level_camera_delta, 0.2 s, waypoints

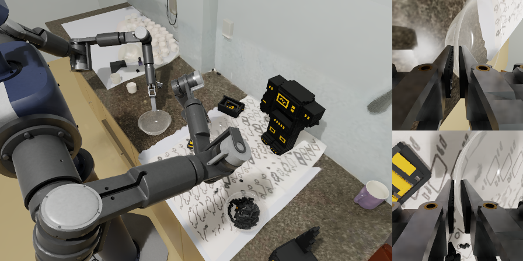R 48 869 781, 34 91 23, 76 -41 50, 7. L -200 869 927, 11 69 -71, 11 -72 -68, 6. Camera 933, 0 74 67, 100 0 0

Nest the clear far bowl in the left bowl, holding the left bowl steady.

R500492500500500500496 L500500500500500500496
